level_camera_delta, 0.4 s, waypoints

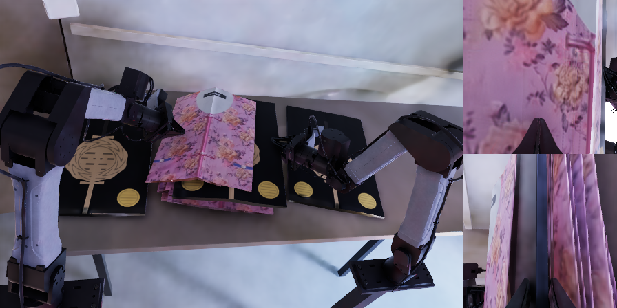R 253 675 690, -71 27 65, 33 94 -3, 15. L -30 650 664, 76 56 33, 59 -81 2, 0. Camera 755, 13 73 67, 98 -17 0

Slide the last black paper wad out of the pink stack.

R493506499500495499518 L500501500500499500500
